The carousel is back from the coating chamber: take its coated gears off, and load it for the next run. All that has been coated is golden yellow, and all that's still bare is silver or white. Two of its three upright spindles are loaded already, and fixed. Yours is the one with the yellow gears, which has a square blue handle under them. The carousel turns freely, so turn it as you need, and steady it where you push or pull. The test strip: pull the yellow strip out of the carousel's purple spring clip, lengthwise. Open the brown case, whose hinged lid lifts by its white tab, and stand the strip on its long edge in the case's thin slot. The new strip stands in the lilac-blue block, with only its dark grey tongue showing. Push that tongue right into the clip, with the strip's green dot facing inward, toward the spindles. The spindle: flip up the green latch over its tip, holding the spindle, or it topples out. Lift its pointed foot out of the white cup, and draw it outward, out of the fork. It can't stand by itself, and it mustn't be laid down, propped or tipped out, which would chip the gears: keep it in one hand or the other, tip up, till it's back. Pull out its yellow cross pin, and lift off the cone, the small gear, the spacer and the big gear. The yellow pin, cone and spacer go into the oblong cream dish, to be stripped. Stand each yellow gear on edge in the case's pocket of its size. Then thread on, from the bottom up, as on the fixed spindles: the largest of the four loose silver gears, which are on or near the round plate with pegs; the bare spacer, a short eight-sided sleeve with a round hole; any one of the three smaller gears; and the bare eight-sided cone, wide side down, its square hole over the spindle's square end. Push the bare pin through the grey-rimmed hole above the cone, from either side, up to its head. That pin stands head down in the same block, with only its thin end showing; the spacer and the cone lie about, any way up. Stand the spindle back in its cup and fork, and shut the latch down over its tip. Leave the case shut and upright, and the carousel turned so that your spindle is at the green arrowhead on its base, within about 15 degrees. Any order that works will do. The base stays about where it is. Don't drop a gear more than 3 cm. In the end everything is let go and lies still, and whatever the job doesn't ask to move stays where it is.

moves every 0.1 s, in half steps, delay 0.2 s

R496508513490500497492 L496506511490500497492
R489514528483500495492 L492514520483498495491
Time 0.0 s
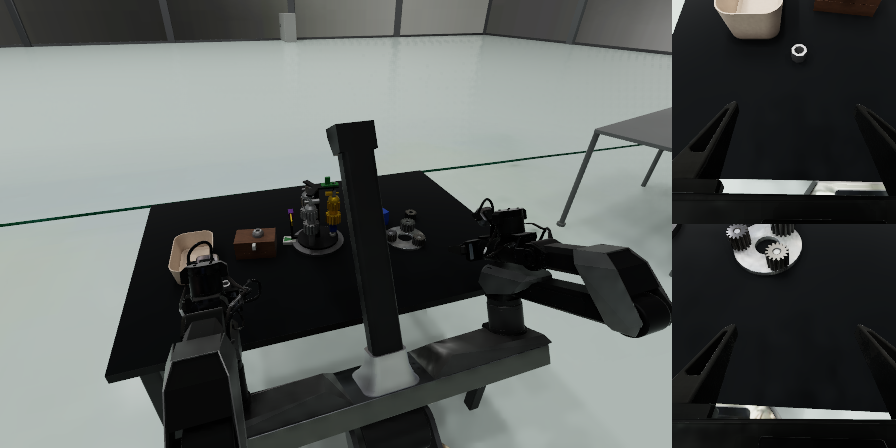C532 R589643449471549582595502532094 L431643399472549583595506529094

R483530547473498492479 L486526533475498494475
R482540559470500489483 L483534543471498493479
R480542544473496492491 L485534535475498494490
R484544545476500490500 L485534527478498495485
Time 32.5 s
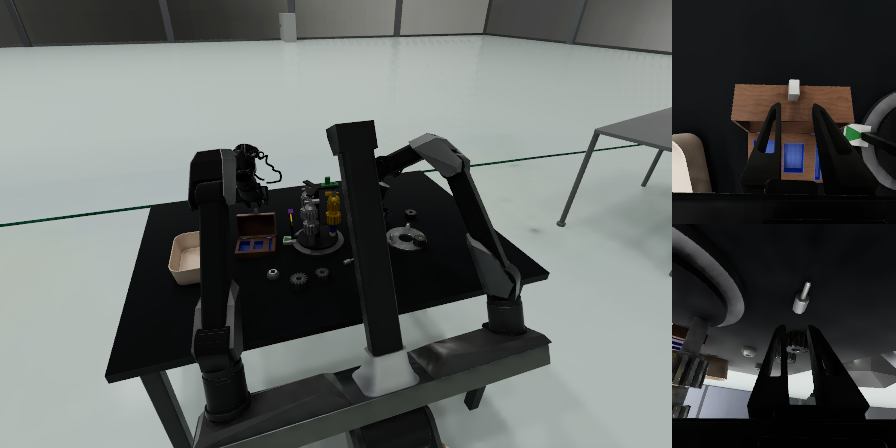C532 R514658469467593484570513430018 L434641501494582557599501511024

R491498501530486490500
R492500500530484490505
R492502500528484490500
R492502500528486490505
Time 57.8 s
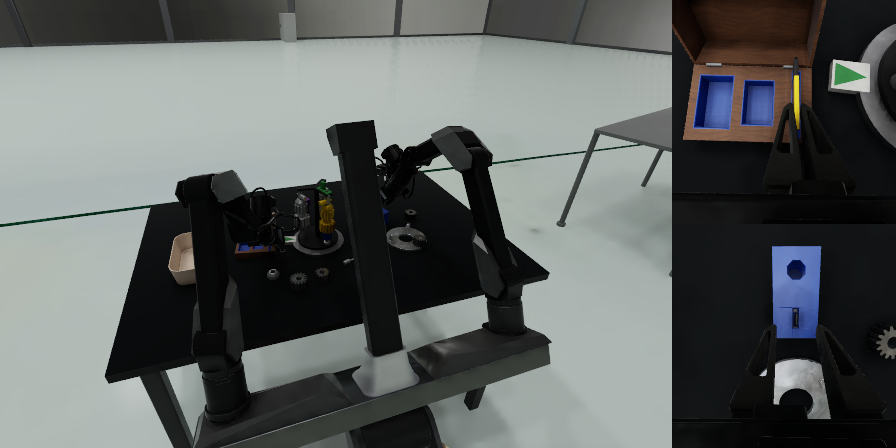C532 R542652521473587542583499555029 L447659479490564576599501512004

R500488500 L502504494
R500486500 L502504494
R500488500 L501504496
R500486500 L501504496
R500488500 L502504494
R500488500 L502504494
R500488500 L502504494
R500488500 L501504496
R500486500 L501504496
R500488500 L502504494
R498492499 L502504494
R498492499 L501504496
R500492500 L501504496
R498492499 L502504494
R499492497 L502504494
R498492499 L501504496
R500492500 L501504496
R498492499 L502504494
R498492499 L502504494
R498492499 L501504496
R498492499 L501504496
R498492499 L502504494
R500492500 L502504494
R500494500 L502504494
L501504496
L501504496
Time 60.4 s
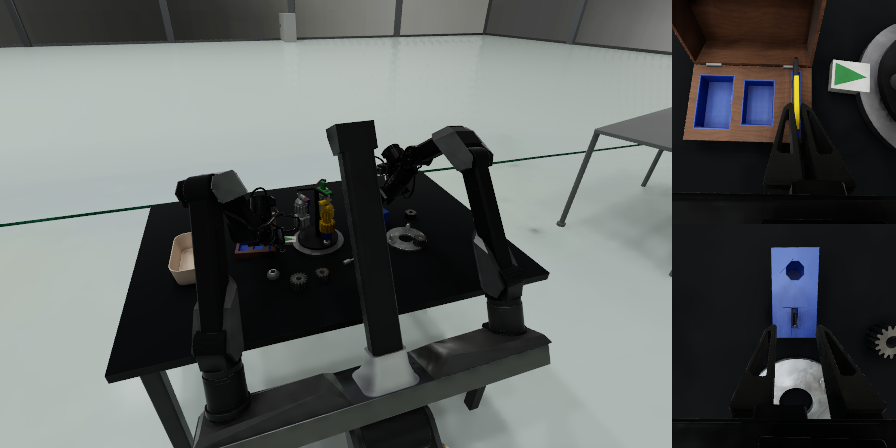C532 R542651521473586543583499555029 L447659479490564576599501512004

L501504496
R496508507 L502512494
R491518514500498500500 L500520494498502499497
R491532514 L500522494500502500497
R493544510497498497500 L500524492499502502497
R497532503497498497470 L500522494501502503497
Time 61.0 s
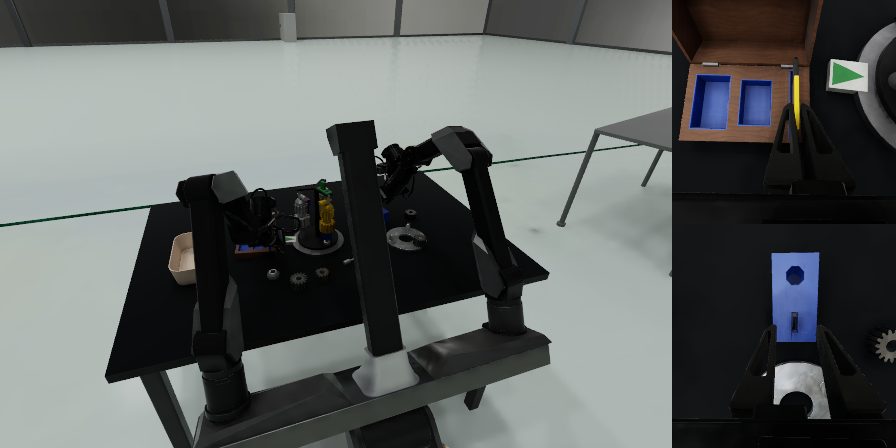C532 R541652522472586543583499555029 L448660479491563577599500511004

R498518499498498499470 L500522494
R500508500500500500485 L500518494
R500504500 L499512496
L499506497
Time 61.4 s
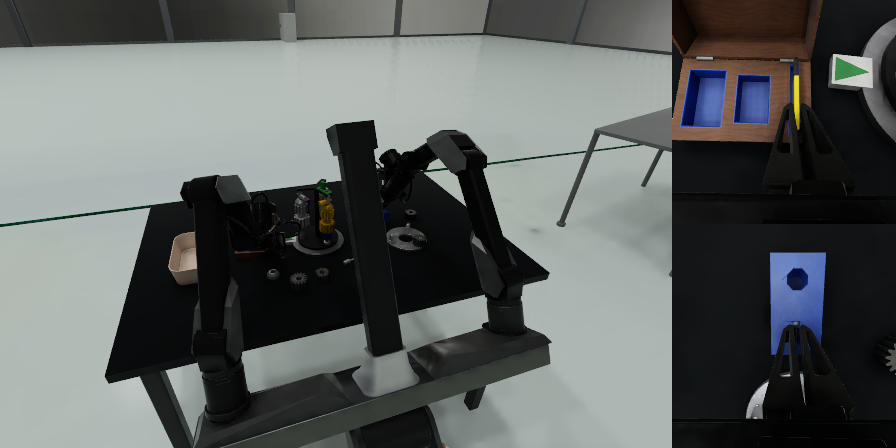C532 R540656523472586542583499556003 L448663479491562578599501511004

L499504497
L499504497
L499504497
R500486500 L499504497
R498468499 L499504497
R497450501 L499504497
R499434502 L499504497
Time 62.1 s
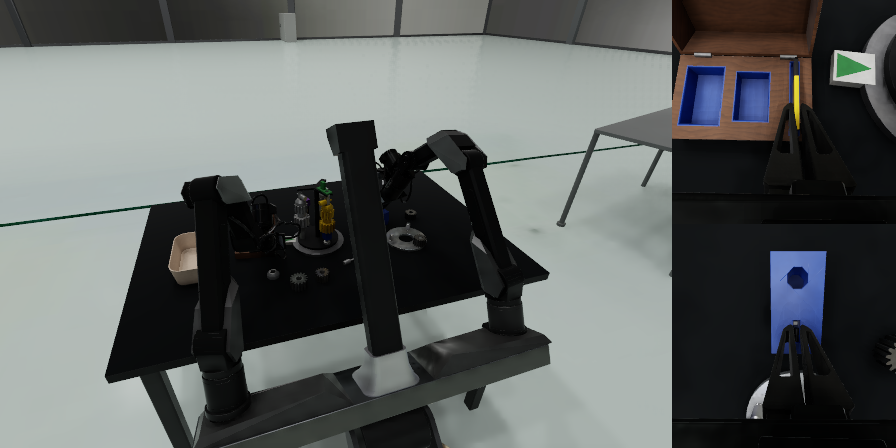C532 R540656523473587541583499556003 L448664479491562578599501511004

R499426502 L499504497
R498426499 L501502498
R491448487491502514497 L501502498
R485470472482504524497 L501502498
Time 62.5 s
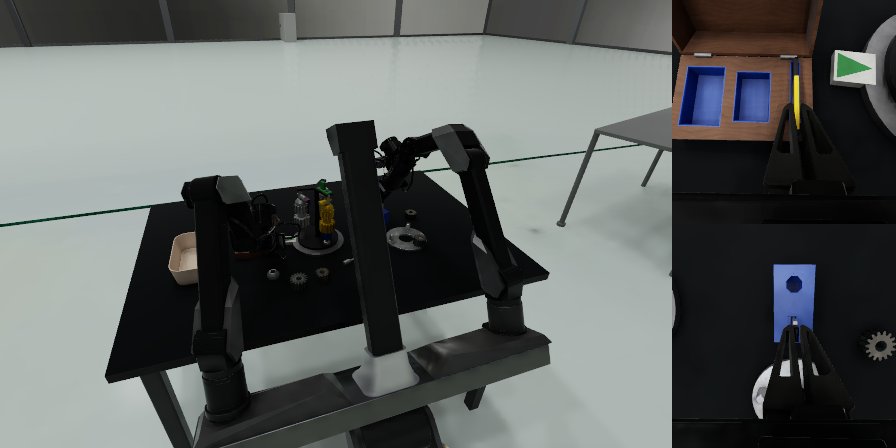C532 R540645523473587541583499556003 L448664479491562578599501511004

R484486464476504524497 L499502497
R487492460474504523497 L501502498
R485492462476504524497 L501502498
R484490464478504525497
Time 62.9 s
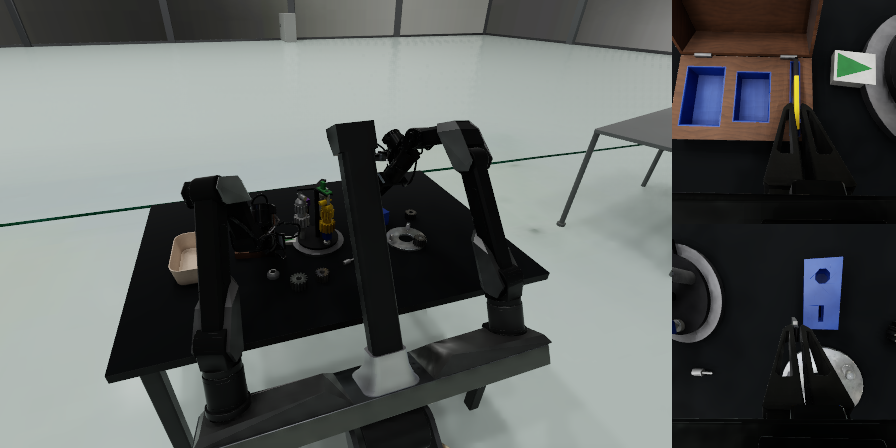C532 R537639517460587530582520553003 L448664479491562578599501511004

R485490462477504526497
R487492462477506526497
R487490462478504525497
R485490460476504524497
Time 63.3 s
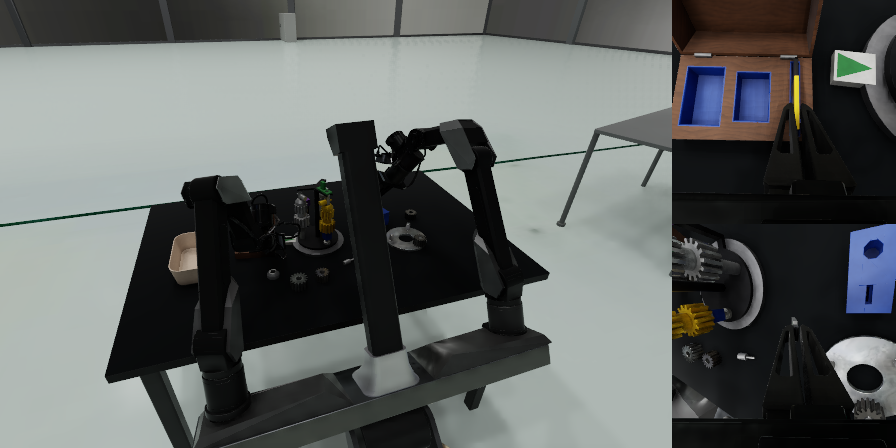C532 R532638509444582516578544545003 L448664479491562578599501511004

R483490461476504524497
R481492459475504526497
R478492457475504526497
R474492454478502525497
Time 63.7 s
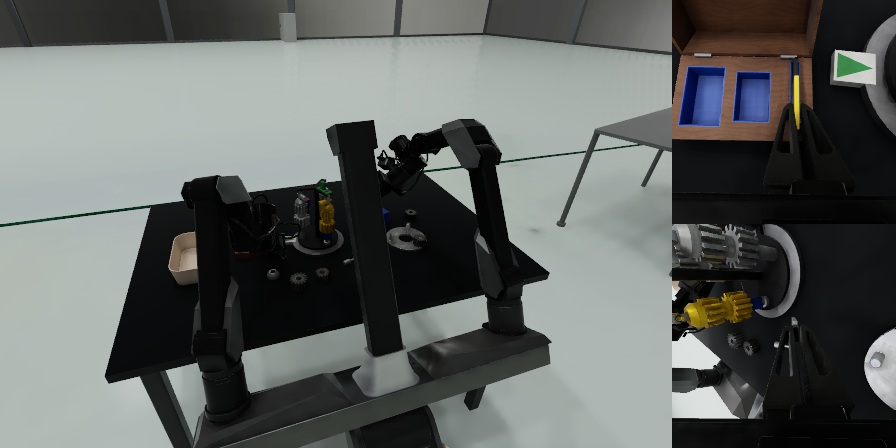C532 R528636501430572504569565532003 L448664479491562578599501511004

R468492455478502525497
R463490451475502526497
R457492449475502526497
R452492445477502526497
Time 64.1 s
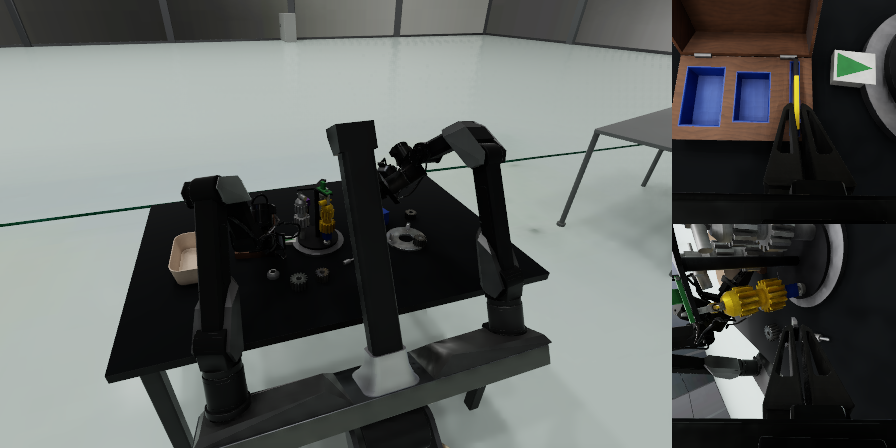C532 R522635493418557495556581517003 L448664479491562578599501510004

R450494445477502526497
R450498445475502526497
R450498445475502526497
R448498444475500526497
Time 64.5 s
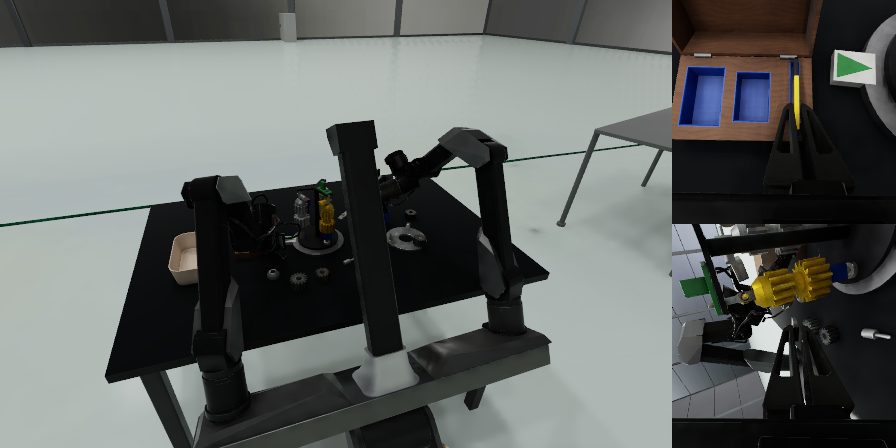C532 R512633483409539489539592500003 L448664479491562578599501510004

R450502445476500524497
R451506447476502522497
R469510463486500512497
R474510469488500511497
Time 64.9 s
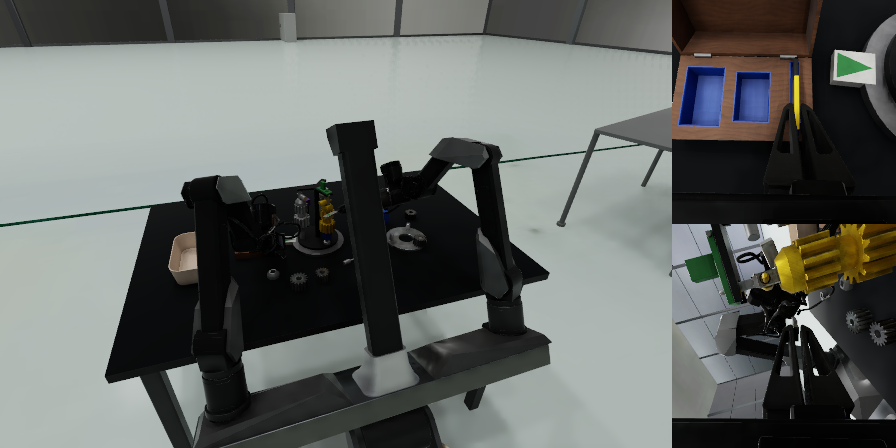C532 R502630474403518487520596483003 L448664479491562578599501510004

R471504472486502512497
R470506468486500512497
R479510475489500507497
R481510480492500506497
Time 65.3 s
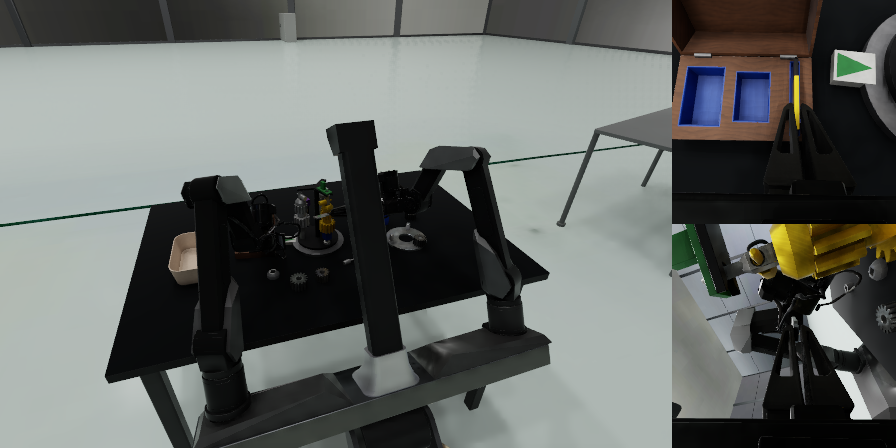C532 R496629468401507487510596473003 L448664479491562578599501510004

R484506483492500506497
R486508483492500504497
R488508486492500504497
R488504486492500504497
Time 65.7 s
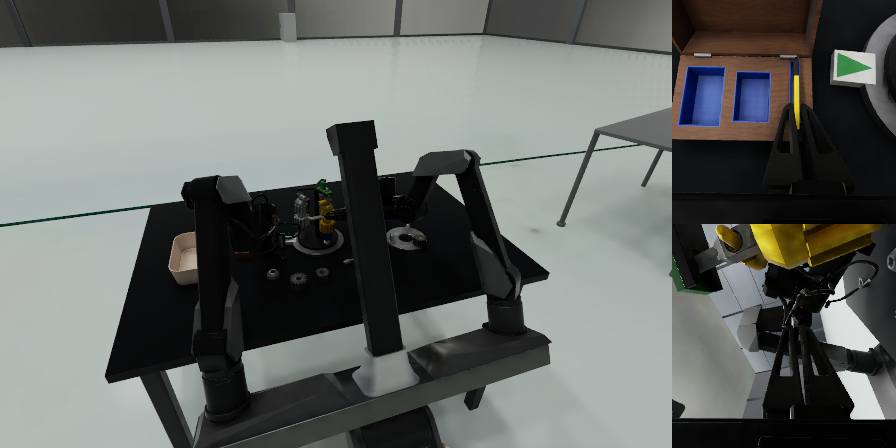C532 R493629465401500487505595468003 L448664479491562578599501510004

R488506486494500505497
R490506486
R494508492
R497506495
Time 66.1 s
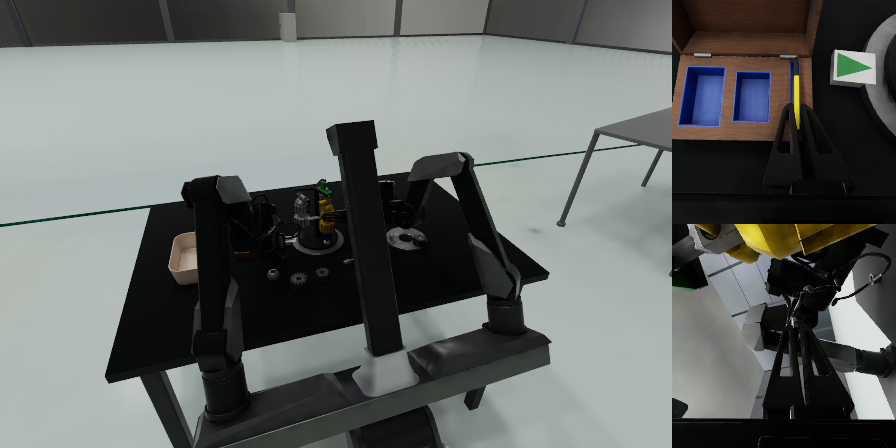C532 R490629462401496488501594465003 L448664479491562578599501510004

R499504497
R499504497
hold
hold
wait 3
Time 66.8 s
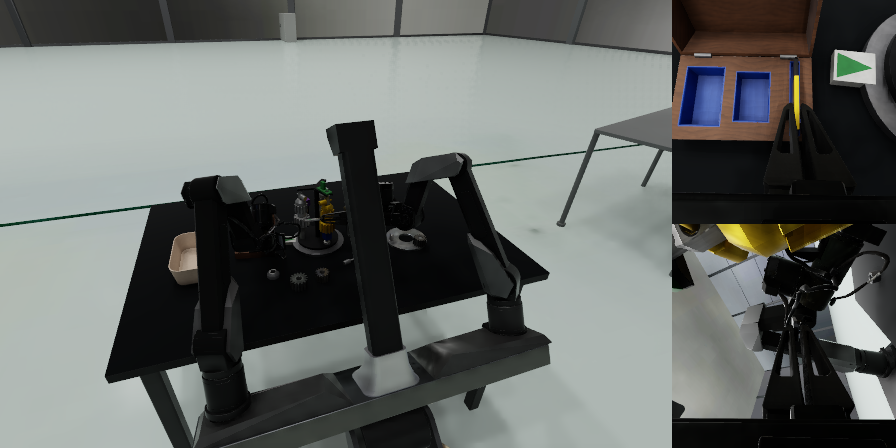C532 R490629462401496488501593464003 L448664479491562578599501510004

hold
R500496500505498504497 L500500500503500499514
R501490503514496509497 L500500500503500499514
R503486499524494511497 L499502497500500500510
R503486497528492511497
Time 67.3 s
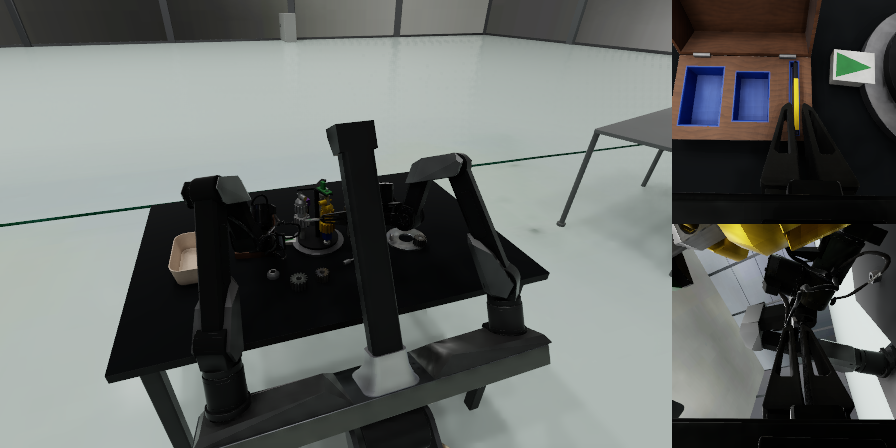C532 R490629461401495486500594466003 L448664479492562578599501510011

R503486497529492513497
R503484499531492514497
R503484499531492514497 L503472499
R503480499529492513497 L504442499501500498500
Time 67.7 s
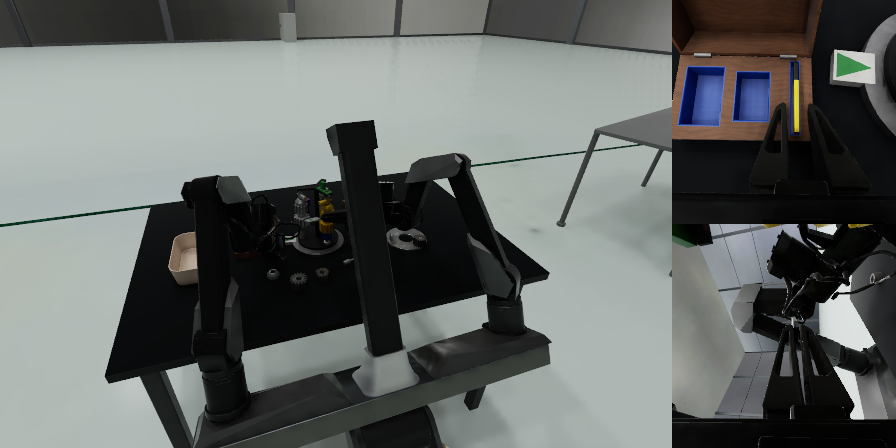C532 R490627459403490479493599485003 L448664479492561578599501510016

R502486501519496508497 L503440505505500497500
R502484501520496508497 L515438492507508485500
R504482499529492513497 L528446469503518476500
R504476499531490516497 L531442459504522472500
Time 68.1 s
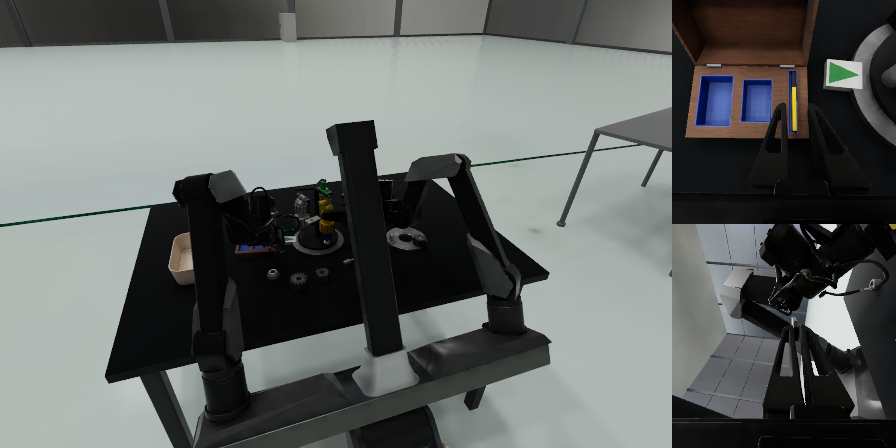C532 R491625458405488472486599502003 L449657478494563578600499508016

R504478501531492514497 L531440459504520472500
R504478499531492514497 L529444459503520471500
R504476499531492516497 L531444461503520471500
R504476499531492516497 L529446461502518473505
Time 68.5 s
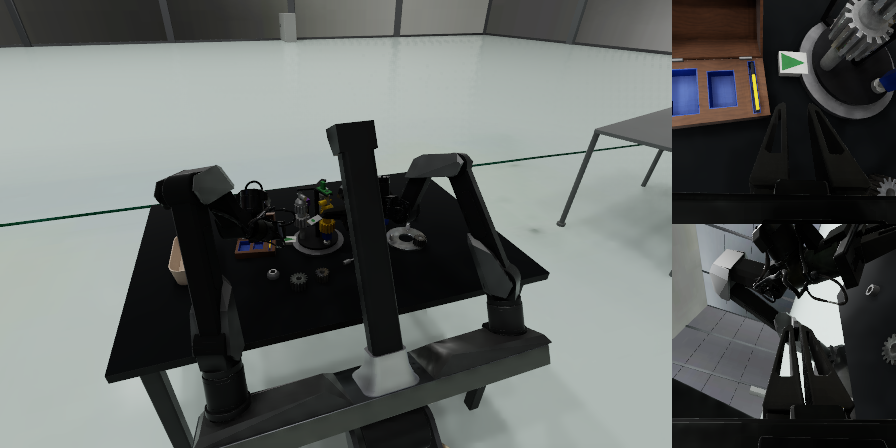C532 R491622456408486462476595523003 L457648470520561577597479491016

R504476499531492514497 L531446459504520474505
R505474497531492514497 L531448459504520472505
R505472497531492516497 L529450461503520471500
R505474497527492515497 L529450459502522473500
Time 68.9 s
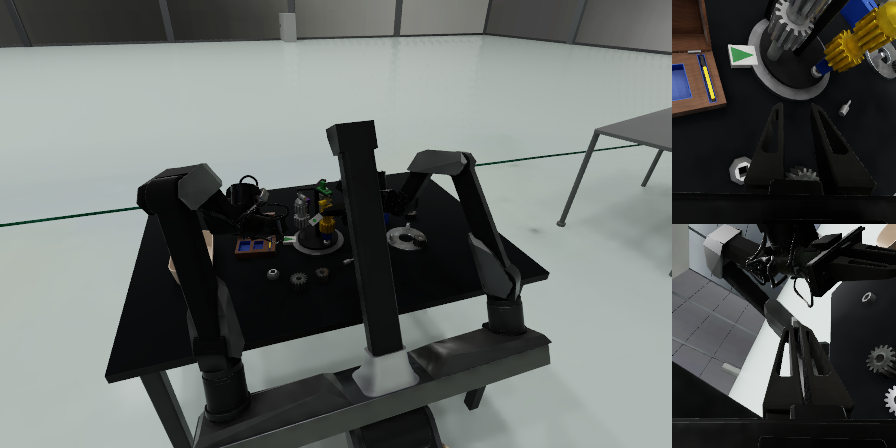C532 R492620455413487453465584541003 L464638462544554572588460476021

R503478499522494511497 L531450459502520473500
R502484501511496505497 L531450461502520473500
R501488503 L531454461502520473500
R502490501 L518470476501512484500
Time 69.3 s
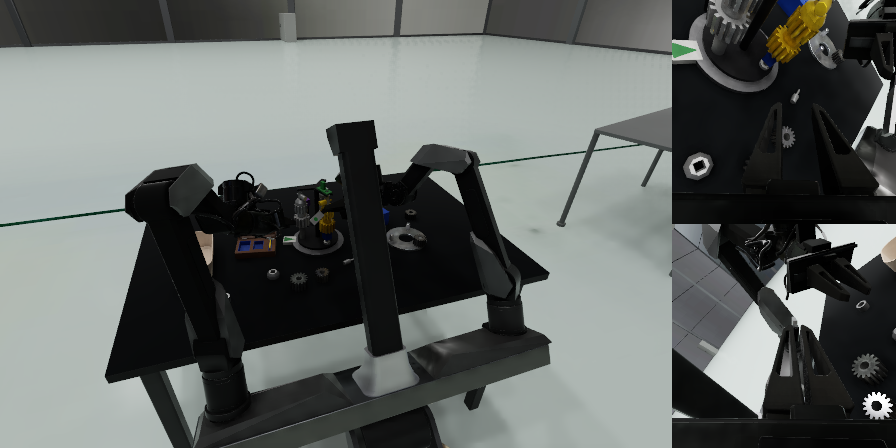C532 R492617454416489447457574553003 L472628453568540562571442460022

R502492501 L515476479502510488500
R502492501 L519472479501512484500
R502492501 L519472479501512484500
R502492501 L515478484502508488500
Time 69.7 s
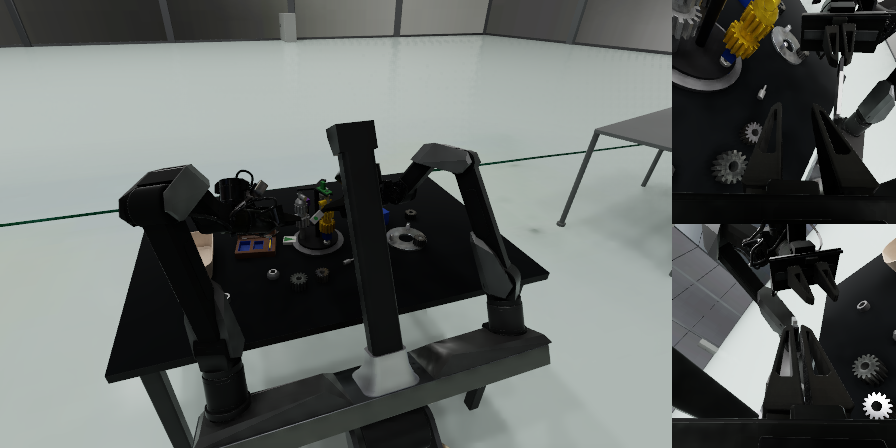C532 R492617454416489447457574552003 L476623448576533556561435455022

R501494503 L512482487502506492500
R502494501 L510484486500506492500
R502494501 L510486488500506492500
R501496503 L509488490502506494500
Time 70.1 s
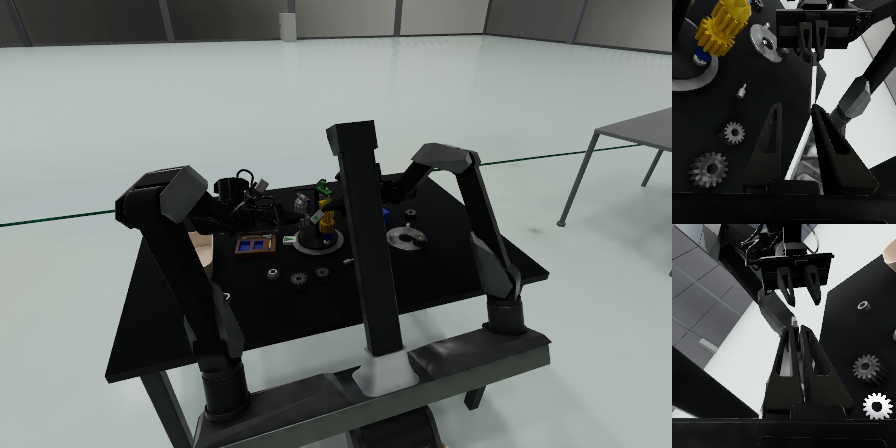C532 R492616454416489447457573553003 L478619445582526551553431451022

R502496501 L509488490500506494500
R502496501 L509486490500506492500
R501496503 L507488492502504494500
R501496503 L504494495
